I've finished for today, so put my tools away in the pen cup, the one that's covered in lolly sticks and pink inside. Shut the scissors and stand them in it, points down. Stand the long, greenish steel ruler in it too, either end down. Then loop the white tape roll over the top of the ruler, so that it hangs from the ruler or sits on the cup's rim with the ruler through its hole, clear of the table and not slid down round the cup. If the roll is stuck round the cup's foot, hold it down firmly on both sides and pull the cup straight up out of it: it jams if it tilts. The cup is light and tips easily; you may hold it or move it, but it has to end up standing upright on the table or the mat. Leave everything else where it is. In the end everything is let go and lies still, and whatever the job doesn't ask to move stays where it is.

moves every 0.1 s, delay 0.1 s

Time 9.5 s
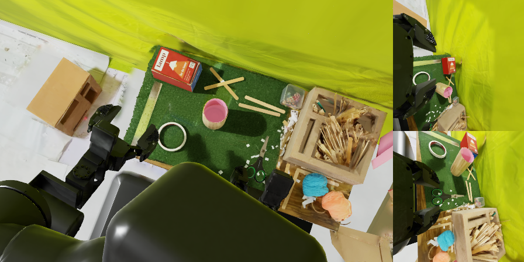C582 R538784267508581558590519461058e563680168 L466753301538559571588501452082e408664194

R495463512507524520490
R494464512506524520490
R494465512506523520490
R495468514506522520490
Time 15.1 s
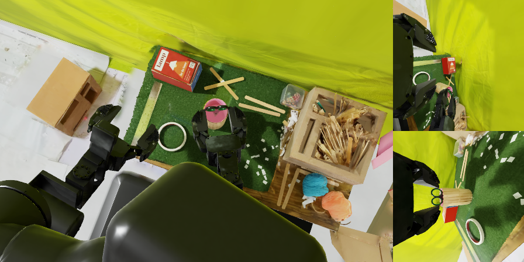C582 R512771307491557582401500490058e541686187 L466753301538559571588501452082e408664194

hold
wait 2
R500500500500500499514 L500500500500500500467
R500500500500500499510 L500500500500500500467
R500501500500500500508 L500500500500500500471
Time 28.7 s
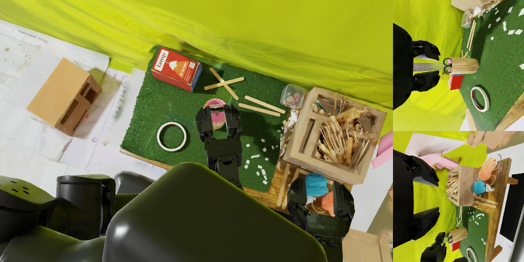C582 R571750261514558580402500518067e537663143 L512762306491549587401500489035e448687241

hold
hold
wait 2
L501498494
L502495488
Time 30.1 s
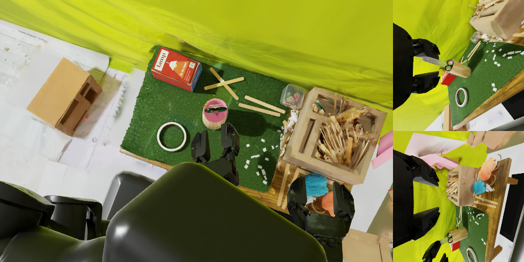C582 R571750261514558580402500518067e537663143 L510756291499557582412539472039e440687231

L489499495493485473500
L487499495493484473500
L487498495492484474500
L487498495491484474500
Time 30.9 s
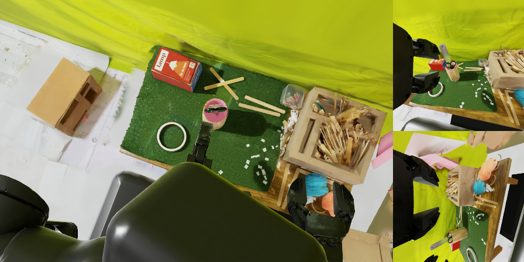C582 R571750261514558580402500518067e537663143 L503755288514570570482572433039e428684221

L486500496489481477500e484486467
L483503496488480478500
L484504498488480478500
L483505498487479478500
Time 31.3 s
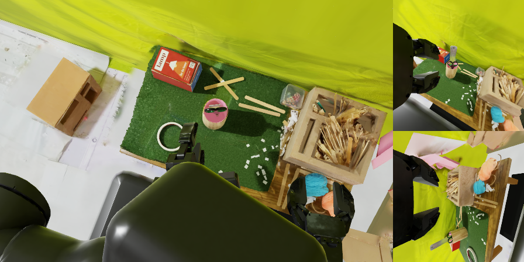C582 R571750261514558580402500518067e537663143 L499755286521575563524558422039e423679209

L482510498487479480500
L482513498487479481500e496490484
L481524498486479481500e497494491
L482531500486479482500
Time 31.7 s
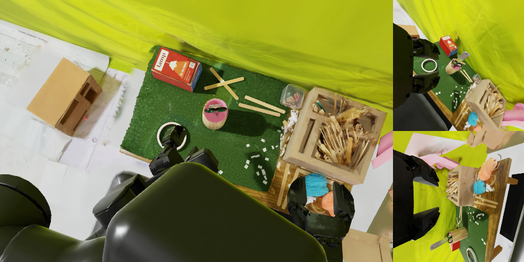C582 R571750261514558580402500518067e537663143 L495759284528579554560530426039e422674199

L481545499489483488500
L483553499492488492500e501508514
L485554499493492495500e495512524
L487549504495494496500
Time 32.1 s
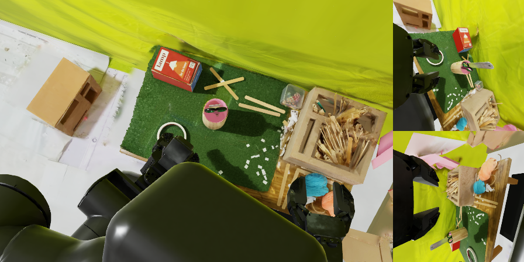C582 R571750261514558580402500518067e537663143 L490777283532581549578506438039e424675200

L492537503497495497500
L493528501498496498500e497508519
L496513502e492504515
L496505502
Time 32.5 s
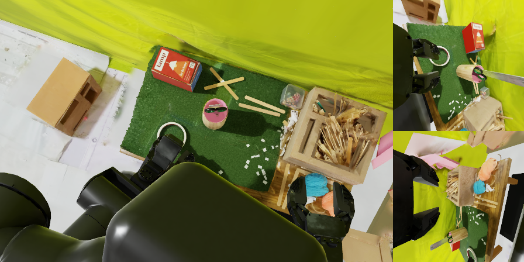C582 R571750261514558580402500518067e537663143 L487790284533582547582500443039e424679207

hold
hold
hold
hold
L501503501500500500484
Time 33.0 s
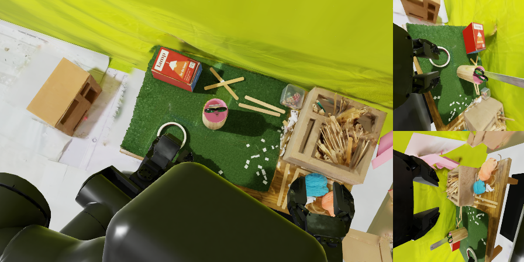C582 R571750261514558580402500518067e537663143 L487791284533582547582500443039e423679208

L502505502500500500484
L502504502500500500487
L503504502500500500495e491503516
L504505502e490504519
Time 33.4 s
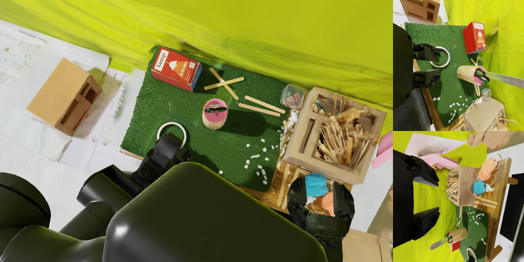C582 R571750261514558580402500517067e537663143 L487792285533582547582500443024e423680210

L502505503
L504504502
L502506502
L502505501e496502512
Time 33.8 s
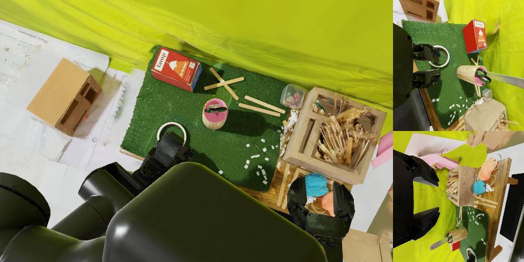C582 R571750261514558580402500517067e537663143 L488794286533582547582501443024e421681215

L502505501e495502514
L501506501
L502504500
L501505500
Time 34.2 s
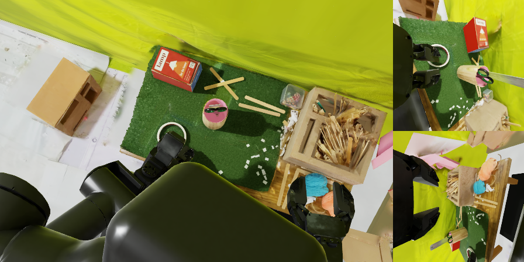C582 R571750261514558580402500517067e537663143 L489796286533582547582500443024e421682219

L502506500e500502510
L501505500e498502511
L500502501
hold
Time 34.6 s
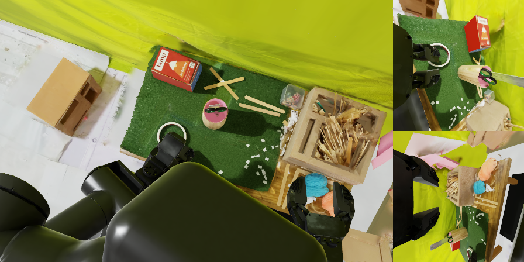C582 R571750261514558580402500517067e537663143 L489798286533582547582500443024e421682221

hold
hold
L500501500499500500476
L500501500499500500476
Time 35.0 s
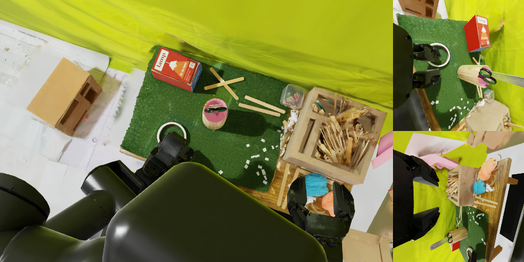C582 R571750261514558580402500517067e537663143 L489798286533582547582500443020e421682221

L500500500500500500483
L499500500500500500493
L499500500500500500493
L499500499500500500493
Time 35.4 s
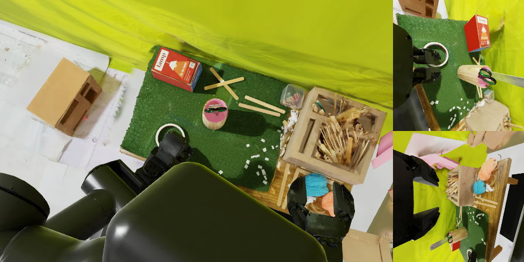C582 R571750261514558580402500517067e537663143 L489798286533582547582500443007e420682222

hold
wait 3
L500491500
L500482500
L502468501
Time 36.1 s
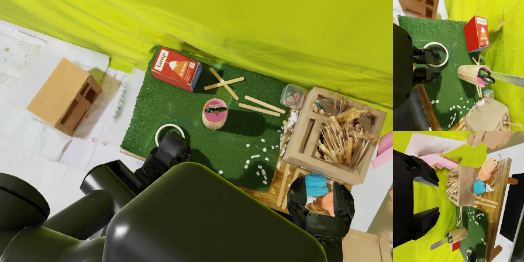C582 R571750261514558580402500517067e537663143 L489796286533582547582500442007e419681221

L503458501
L507451502500501500493
L507449501
L508448502
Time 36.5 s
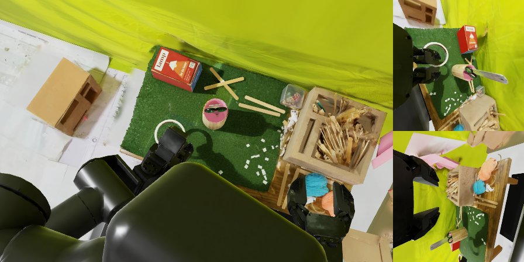C582 R571750261514558580402500517067e537663143 L490779286533582546581501442007e412678218

L508449502500501499493
L508449502500502499493e490495500
L509449503
L515451505501502500493
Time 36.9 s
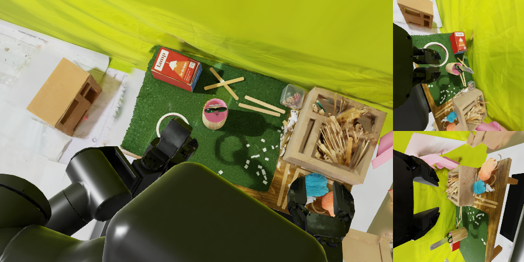C582 R571750261514558580402500517067e537663143 L493759287534582546580500440007e408676217

L521452506
L532458510
L540465513500501498493
L545477513
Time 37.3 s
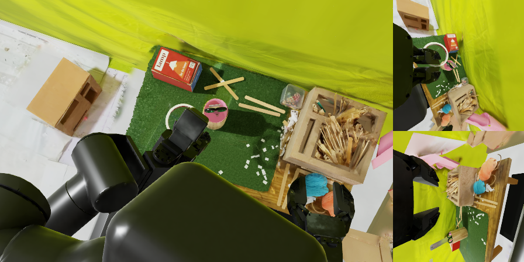C582 R571750261514558580402500517067e537663143 L502742289533583545579501439007e415679218

L545485514
L536495509500501499493e526510524
L527498507e514506524
L513500505
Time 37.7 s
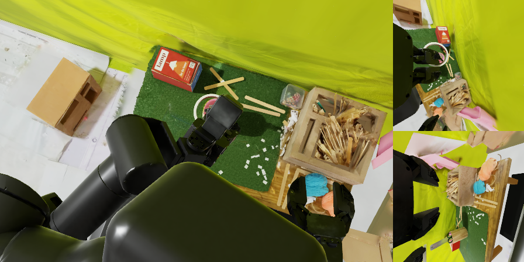C582 R571750261514558580402500517067e537663143 L517737293535582545579500439007e429685225

L506499501
L503500499
L502500499
L502500499
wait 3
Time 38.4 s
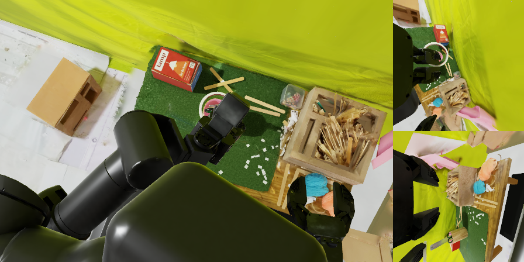C582 R571750261514558580402500517067e537663143 L519737294536582545579500438007e430686228

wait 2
L501515501
L502530501501501500493
L498525500
L499525502
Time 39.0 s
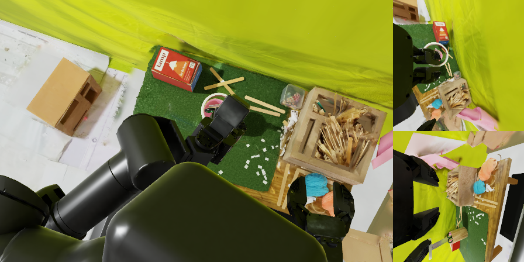C582 R571750261514558580402500517067e537663143 L520744294536582545578499438007e428685229

L501530507e494500516
L498527504e494499516
L499524504
L501523505
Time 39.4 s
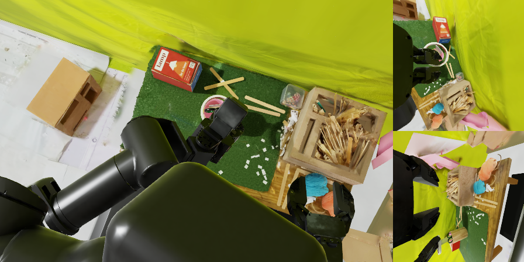C582 R571750261514558580402500517067e537663143 L521754296536582545578500438007e426685233

L498524504
L499514503
L499512502
L500512501e498500510
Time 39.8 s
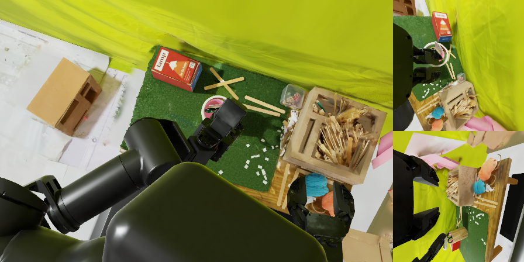C582 R571750261514558580402500517067e537663143 L521762297536582545578500438007e426685235

L499512500e498499510
L498508501
L499507501
L499507501
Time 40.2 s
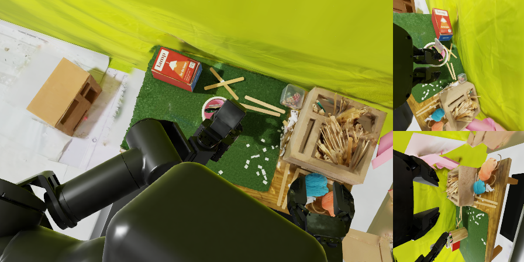C582 R571750261514558580402500517067e537663143 L521765297536582545578500438007e426685238

L499508501
L500507500
L500506500
L500503500e499499507
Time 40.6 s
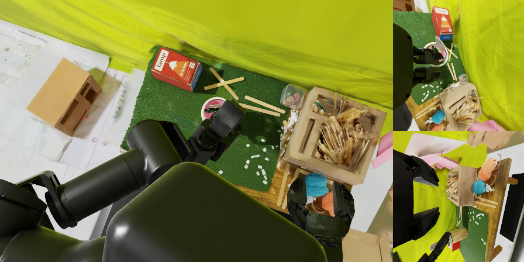C582 R571750261514558580402500517067e537663143 L521768298536582545578500438007e426685238

Le498499507
hold
hold
hold
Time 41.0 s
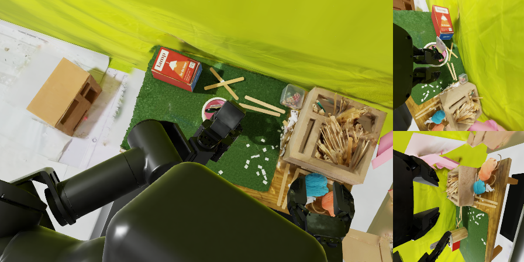C582 R571750261514558580402500517067e537663143 L521769298536582545578500437007e426685239

L499501500500500501514
L499501500500500501507
L500500500500500500505
hold
hold
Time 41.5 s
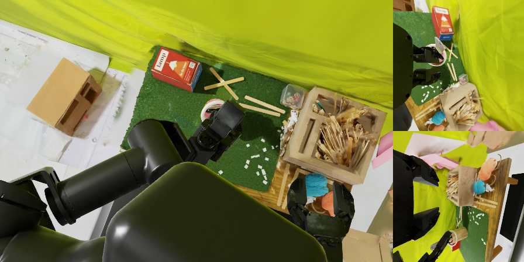C582 R571750261514558580402500517067e537663143 L521769298536582545578500438014e426685240

hold
L498496497
L496492494
L492486489
L489481485
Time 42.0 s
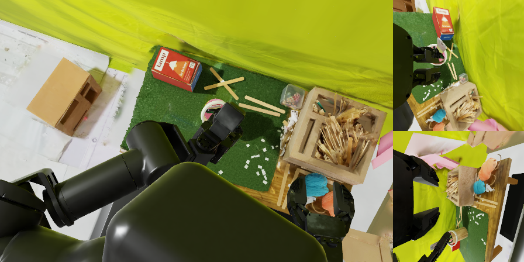C582 R571750261514558580402500517067e537663143 L520766296536582545578500437014e424685238

L482478477
L477476471
L470481465
L467485462
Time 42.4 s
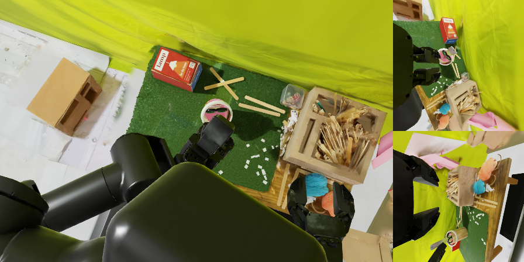C582 R571750261514558580402500517067e537663143 L513757287536582545578500437014e414681232

L464493462
L465497463
L472500471
L480500476
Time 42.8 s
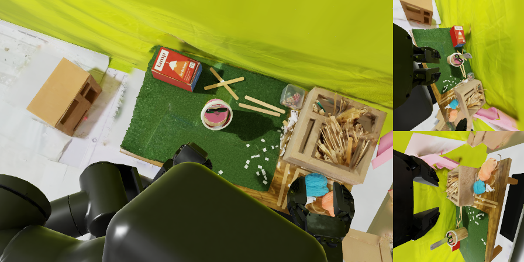C582 R571750261514558580402500517067e537663143 L500754273536582545578500438014e401673225

L490499489
L497500495
hold
hold
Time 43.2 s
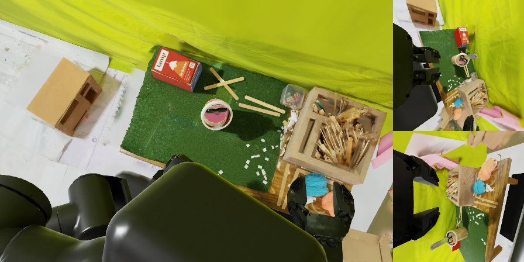C582 R571750261514558580402500517067e537663143 L496755268536582545578500437014e397670223

hold
hold
hold
hold
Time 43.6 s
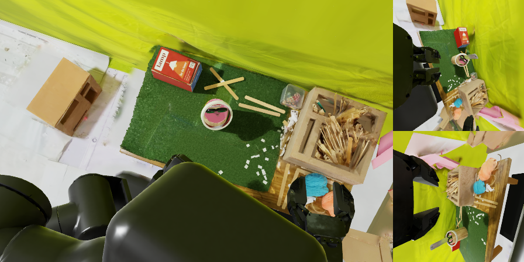C582 R571750261514558580402500517067e537663143 L496754268536582545578500437014e397670223

hold
hold
hold
hold
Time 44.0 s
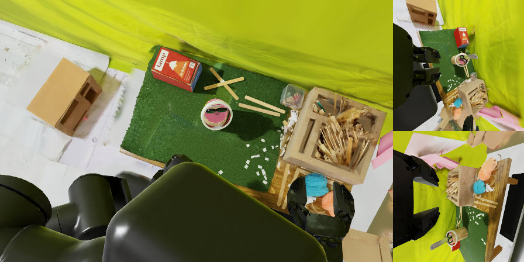C582 R571750261514558580402500517067e537663143 L496754268536582545578500437014e397670223

hold
hold
hold
hold
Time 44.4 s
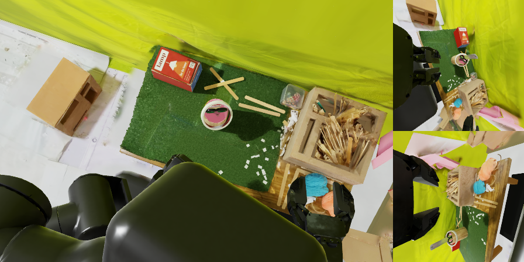C582 R571750261514558580402500517067e537663143 L496754268536582545578500437014e397670223

done
